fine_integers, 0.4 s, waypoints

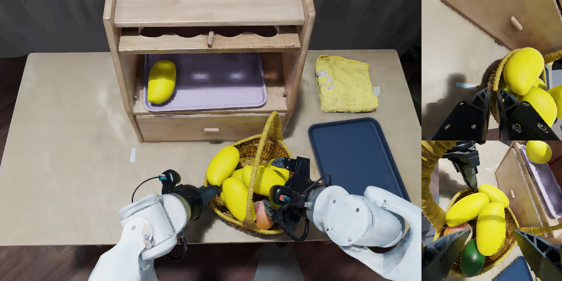R 361 -146 157, 45 42 -79, 89 -18 41, 78. L 359 -1 78, 45 -42 -79, 24 -80 56, 11. Camera 149 1 870, 41 -1 -91, -1 -100 1
36137,-14595,15730,-21873,-20084,-10122,7843,35947,-87,7815,25123,4962,5170,1055

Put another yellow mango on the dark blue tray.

37569,-13435,12757,-21965,-20021,-10192,4272,35949,-81,7812,25125,4970,5177,0
